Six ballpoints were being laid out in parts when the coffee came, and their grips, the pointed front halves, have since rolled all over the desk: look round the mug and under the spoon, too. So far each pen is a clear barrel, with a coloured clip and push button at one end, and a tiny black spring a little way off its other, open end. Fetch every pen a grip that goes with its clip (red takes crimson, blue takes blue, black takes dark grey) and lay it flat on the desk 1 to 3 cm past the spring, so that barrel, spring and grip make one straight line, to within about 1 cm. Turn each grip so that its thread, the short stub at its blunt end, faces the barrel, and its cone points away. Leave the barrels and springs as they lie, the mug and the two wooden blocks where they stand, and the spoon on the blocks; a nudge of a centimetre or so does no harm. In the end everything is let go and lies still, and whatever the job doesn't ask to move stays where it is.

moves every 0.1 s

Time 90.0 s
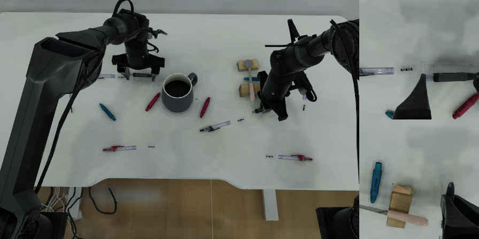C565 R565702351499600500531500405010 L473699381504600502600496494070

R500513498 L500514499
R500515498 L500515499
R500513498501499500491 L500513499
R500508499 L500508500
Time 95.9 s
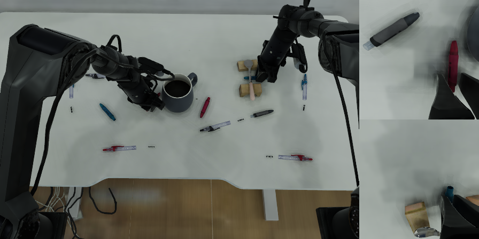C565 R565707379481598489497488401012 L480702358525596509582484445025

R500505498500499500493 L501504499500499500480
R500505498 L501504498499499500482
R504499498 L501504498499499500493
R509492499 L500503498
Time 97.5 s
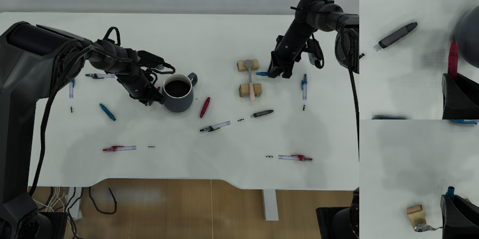C565 R573701378480597489496488401010 L481696359526596510582483445010

R503491499 L500491502
R502493500 L500493502
R501496500 L499496501
hold
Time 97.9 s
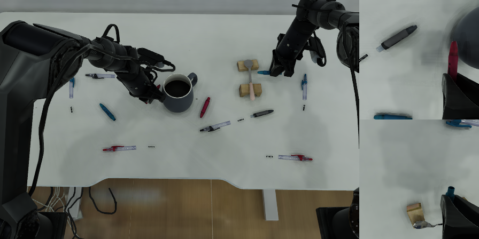C565 R573699378481598489497488401010 L481694359526596510582483445010

hold
hold
hold
R501497498502492500491 L495501495499503501491
R503494495504483500491 L490501490499506502491
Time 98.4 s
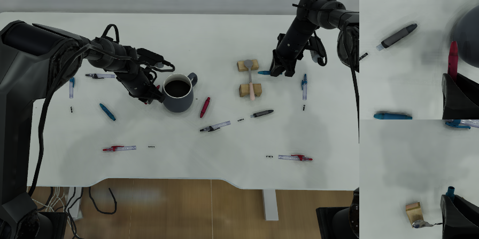C565 R574698378481598488501488401010 L481694358526596509582483445010

R506489490505477500491 L482501481497508503491
R508486489506475500491 L477501475495508503491
R510483486507475500491 L473501470494508503491
R512481484507476500491 L471500468493507502491
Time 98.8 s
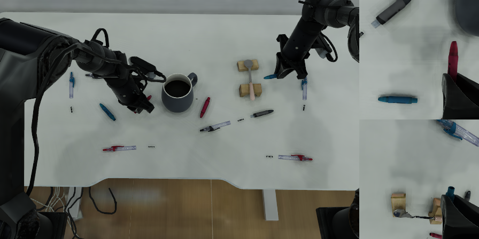C565 R576692373484598488528493404010 L473694350523597502577483438010

R514482481507476500491 L472500466493507502491
R515484479507476499491 L475500465493506501491
R517490477506475499491 L486500462493510500491
R517494475505475499491 L497500459493513500491
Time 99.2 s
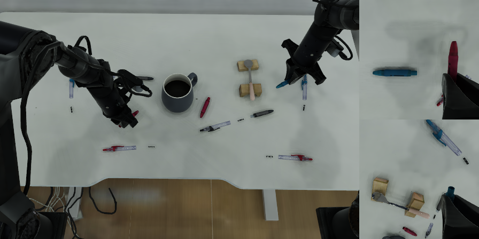C565 R580687365487598489553497415010 L465694338521597492572479433010

R518500474504475500491 L512499461494518499491
R518503473503476500491 L523499464496522498491
R518509475502476500491 L533499476499524497491
R517512476501476500491 L538499485502524496491
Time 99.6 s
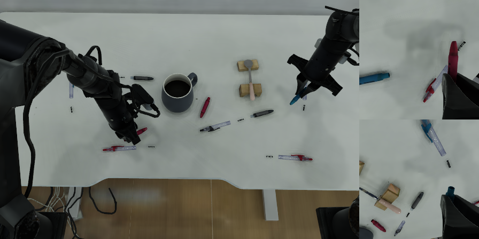C565 R585687355489598486573499432010 L472693328520597484554476419010

R516517478501476500491 L542499494504524495491
R515520479501476501491 L546499501505524494491
R513520483500477501491 L545499503505522494491
R510519486500480501491 L540501502504519495491
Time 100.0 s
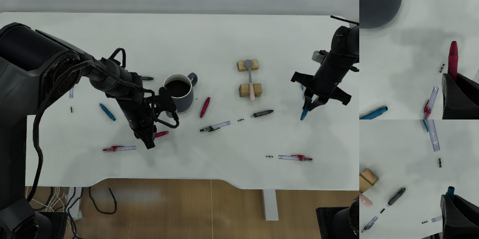C565 R589692349491598484588500453010 L486692327521596485530479407010

R507518489500484501491 L532502501503515496491
R505518490500485502491 L526505500502513496491
R503518493499486502491 L521507499502511497491
R502516495500487501491 L519508499502510498491
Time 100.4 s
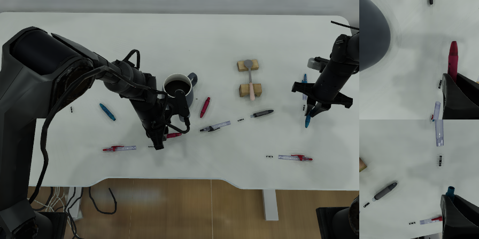C565 R590695346492598482595502468010 L493692327523596484515481403010

R501515496500490501491 L516508499502508498491
R501514497500492500491 L512509500502506498491
R500515497500493501491 L508511501501504499491
R500515497500493501491 L506512501501503500491
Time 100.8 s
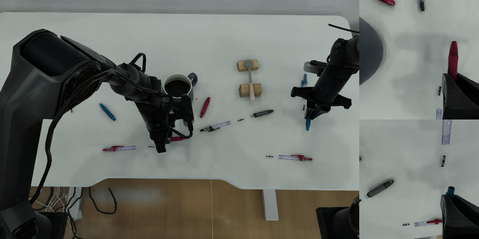C565 R591698345493598481597502477010 L495694326522596483509481402010

R500515497500493501491 L506512502502502500491
R500513497500495500491 L506510502502502499491
R500511497500497500491 L505508502
R499509498 L505505503
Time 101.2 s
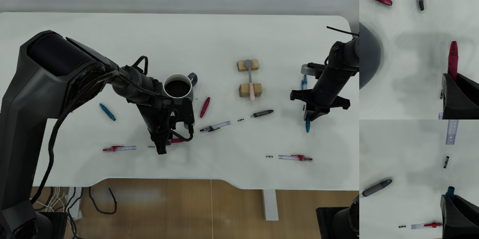C565 R591699345494598481598503482010 L496696326522596483507481402010

R499508498 L505504502
R499507498 L504504502
R499507498 L504504502
R499507498 L504503502
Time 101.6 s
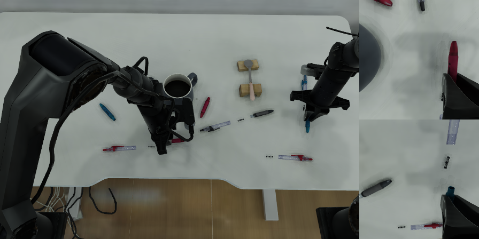C565 R591700345494598481598503482010 L496697326522596484507482402010

R499505498 L503502501
R499503499
hold
hold
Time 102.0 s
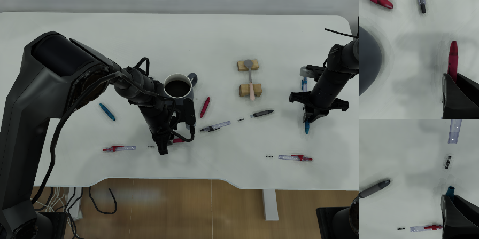C565 R591701344494598481598503483010 L497697326523596484507482402010

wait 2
R499507499 L499507499
R498514499 L497513498500500501491
R498515498 L497515497
R498513499 L498512497
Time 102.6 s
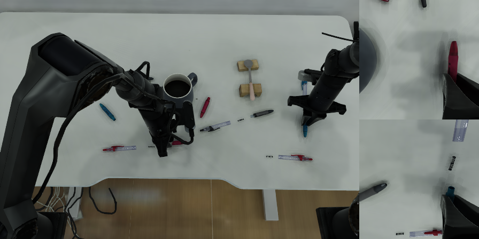C565 R590705344494598480598503483010 L496701326522596484507482402010

R499507501 L499508498
R499505501 L499505498
R499502501501501499514 L499503498499500500514
R499502501501501499514 L498502499499500500514
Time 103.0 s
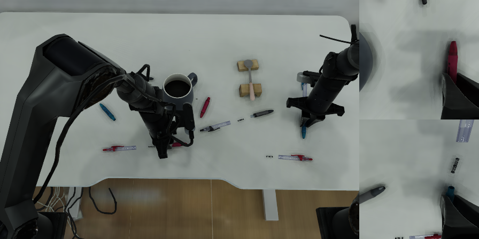C565 R590707344494598481599503483016 L496702325522596484507482402016

R499493503501501499522 L499494500499500500522
R500485504500501500513 L500486503500500500513
R496474506501499500507 L497476506501501500507
R492464508502498500500 L494466509502503500500
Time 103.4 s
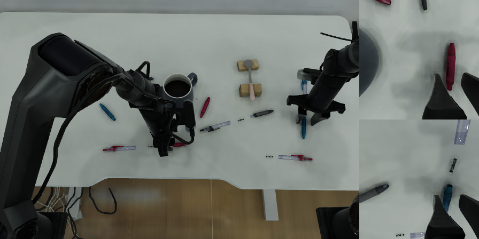C565 R590703345495598482599503484034 L497699327523596485506484402034

R479466508504491502540 L483468512504508502518
R469473507504484503540 L471475514505513504518
R461480506505479505540 L463483515506515505509
R458483506505478505526 L460487514506517506500
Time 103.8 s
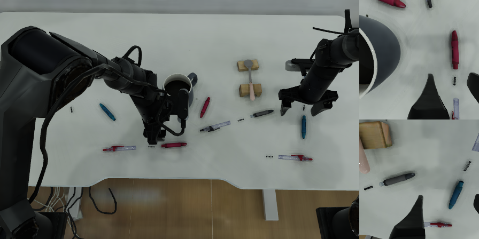C565 R580696348495599486600506503084 L491691332519598490494491401051

R457485507506478505513 L460489514506517507500
R457487508506478505500 L461490514506517507500
R457489509507478505500 L462492514505516507500
R457491510507478505500 L462494514505516508500
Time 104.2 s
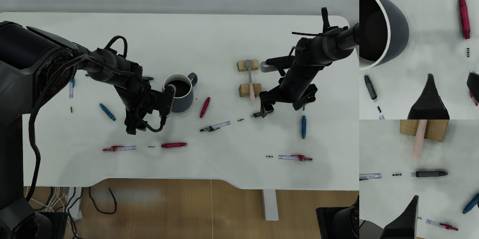C565 R566694348493599488595510529091 L480689338512599495477498403051

R456491513508478506500 L463495513504515508500
R455490516509479506500 L463496512504515508500
R455490516509479506500 L464495512503515508500
R455491516509480506500 L465495512503515508500
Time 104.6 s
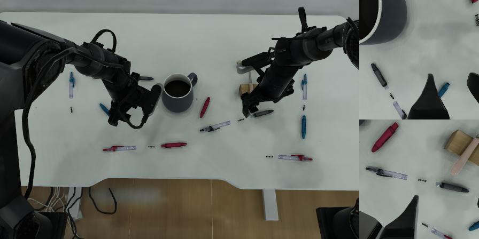C565 R552692350490599493584512553091 L470688343505600499462501408051

R455492515509480506500 L466494512503514508500
R455493514509480506500 L467493512503514508500
R455494512509481506500 L468493512503513508500
R456494512509481505500 L468492512503513508500
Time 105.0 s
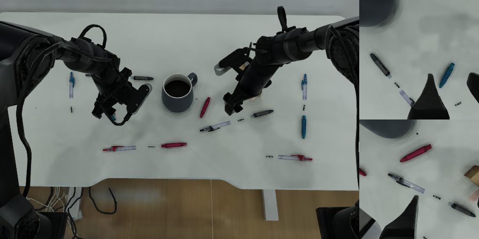C565 R538690352485599498569511572091 L461688347498600502448501414051

R456494512509482505500 L470492512503513508500
R456493512509482506500 L473492511503513508500
R469494510506488505500 L481493507501509506500
R472493509506490504500 L485496506501508505500
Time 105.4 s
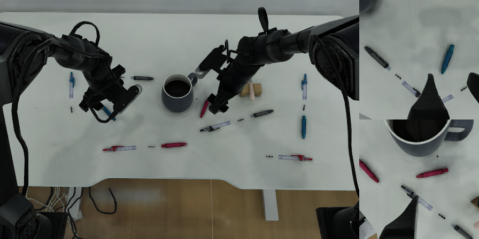C565 R526689354481598502553509584091 L455687349492600506438500422051

R473493509506491504500 L486498505501508505500
R473493509506491504500 L487499505501508505500
R475496508506491504500 L489502504500508504500
R479499508505492503500 L492504502500507503500
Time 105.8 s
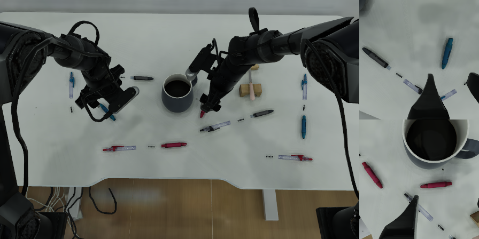C565 R520689355478597505544506590091 L452687350490599507431498427051

R482501507505493503500 L494506501500506503500
R485500507504494502500 L495505500500505503500
R489501506503496502500 L495505500500504502500
R492502506503498502500 L496505500500503501500
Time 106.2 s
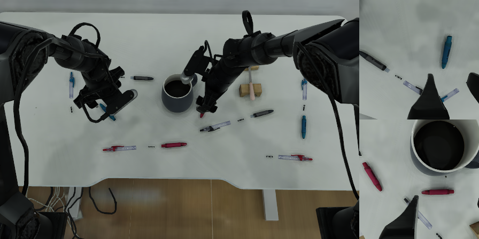C565 R517691355477597506537503593091 L451688351488599508428497431051

R494504505503499502500 L497505499499503501500
R494505505502499501500 L496506499
R495502504 L496504499
R495500503 L496502500
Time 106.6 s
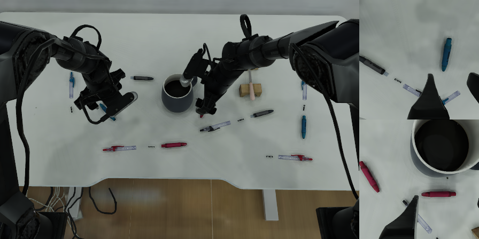C565 R516693355477597506536503593091 L451690350488599507427496432051

R495497504 L496500501
R495496505 L496500501
R495496505 L496500501
R496496505 L497500501
R497497503
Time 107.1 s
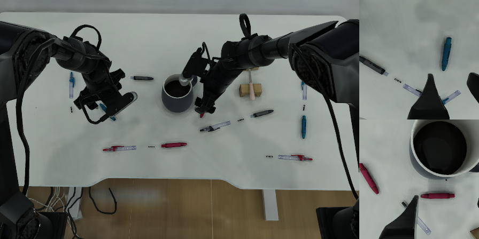C565 R516693356476597507536502593091 L451690350488599507426496433051

R498498501
R498498501
R499498501
hold
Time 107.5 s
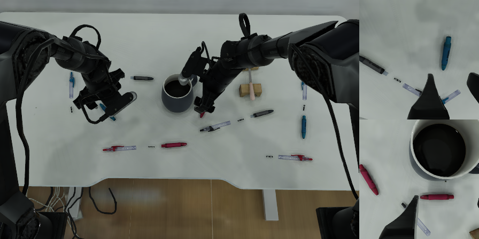C565 R515692356476597507535502594091 L451690350488599507426495433051

hold
hold
R501514498 L500515497500500500485
R502529496500501501500 L499530495499500500485
R503535495 L499535494499500500492
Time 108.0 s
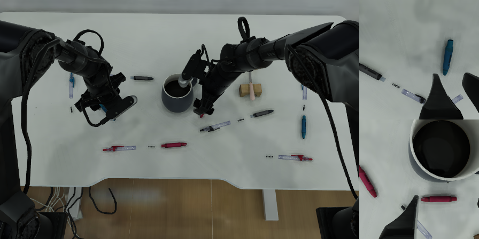C565 R515696356475597507536502593091 L451695350487599507425495434037

R504535494 L499532493
R505527494 L499522495
R505521495 L500516496
R505514495 L500511496
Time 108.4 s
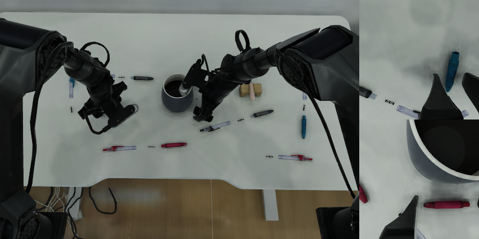C565 R515704355474596508537502593091 L450703349487599507425495434037

R504511495 L499508496
R504508496499500499488 L499505496500499500485
R504507496499500499488 L499504496499499500485
R504506496499500499476 L499504494499498500476
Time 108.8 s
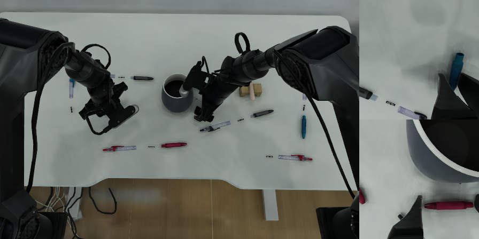C565 R515705355474596508537502593077 L451704349488599508425496434018

R504506496499500499481 L498504494498499501483
R504505497499500499490 L498504494498498501494
R504505497500500499493 L498504493
R503496499500500499493 L498496495
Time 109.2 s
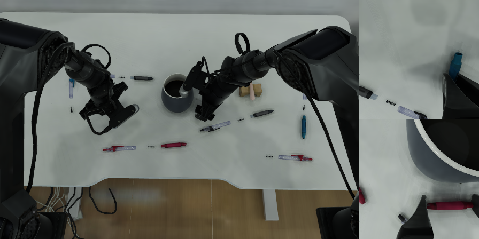C565 R515705355474596508537502593069 L451704349488599508425497434010

R502488500500500499493 L498488498499499500500
R501482501 L498482499
R500477502 L499476501
R500478501 L499476501
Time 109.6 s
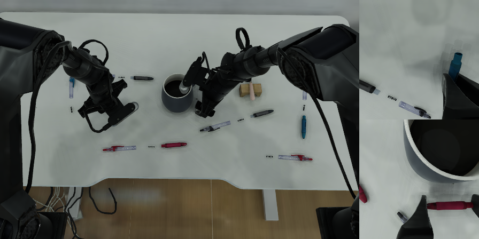C565 R515701356475596509537501593069 L451700349488599507425496434010

R500481499 L499479501
R501487498 L499485499
R501492498 L499490499
R501495498 L499493499
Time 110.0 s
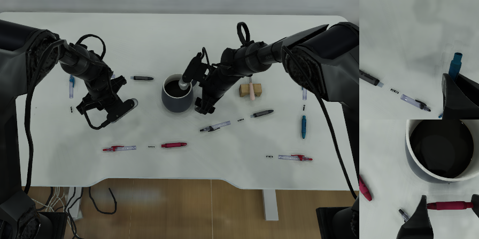C565 R515698357475596509537501593069 L451697350488599507425496434010

R501496498 L499494499
R501496498 L499494499
R501496498 L500494499
R501497498 L500495499
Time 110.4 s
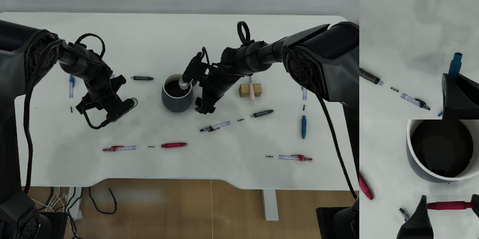C565 R515697356475596509537501593069 L451696350488599507425496434010

R501499498 L500497499
hold
hold
hold
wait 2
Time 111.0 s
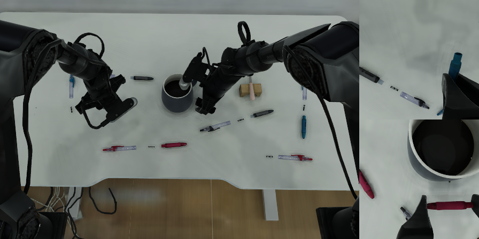C565 R515697356475596508537502593069 L451695349488599507426496433010

R503500497498506500490 L498500499500492499491
R506500494495513500490 L497500499500484498491
R509499490493517500504 L496499498501477497491
R512499487492519499500 L495499498501474496491
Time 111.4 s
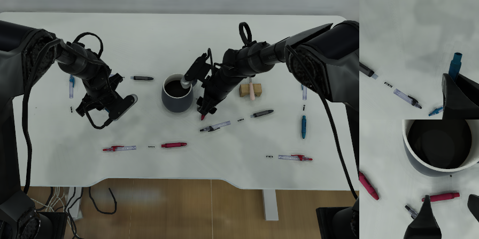C565 R517697354476597507549506587061 L450695349488599505437497423010

R515499483491519498500 L495499497501473496491
R500500500500500500500 L500500500500500500491
R500500500500500500500 L500500500500500500491
R498500503
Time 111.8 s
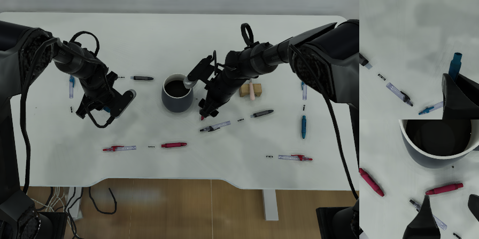C565 R519696352478597504554509584062 L449695349489599504445498416010

hold
hold
R498496503501496501500
R496490506503491501500
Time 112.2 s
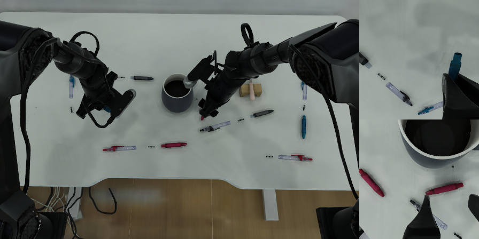C565 R519696351478597504554509584062 L449695349489599504446498416010

R493482508504487502526
R490476512505485503526
R490482513506486503514
R492490512507488502500
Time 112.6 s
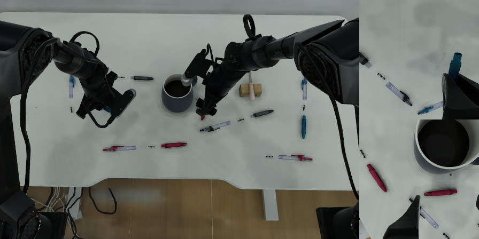C565 R517691353475597505540506592087 L449695349489599504447498416010

R495499508506492501500
R496504507504495500500
R497505506503497500500
R498505505
